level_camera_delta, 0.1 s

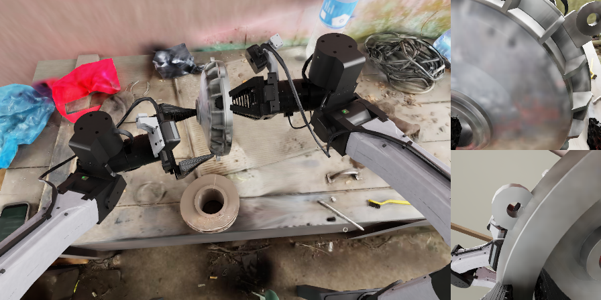R -4 382 267, -100 6 -8, 2 91 42, 14. L -48 458 246, 93 9 34, 32 19 -93, 94. Camera 704, 0 91 42, 100 0 0

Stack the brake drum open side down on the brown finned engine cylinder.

R500500500500500500486 L508498502501502500500
